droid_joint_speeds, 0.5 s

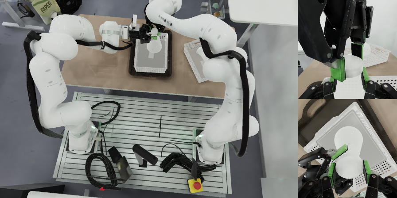R joints 15 35 32 -69 -17 99 78, 584 1 187, 0 0 -100, -54 -84 0, 52. L joints 17 34 -39 -109 -90 118 142, 586 -5 159, 3 -100 -1, -100 -3 0, 47. Camera -240 -9 1137, 37 1 -93, 8 -100 2

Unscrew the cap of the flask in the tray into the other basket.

[-0.04, 0.05, 0.10, 0.11, -0.08, -0.10, -0.90, 0.85, 0.00, 0.00, 0.00, 0.00, 0.00, 0.00, 0.00, 0.92]
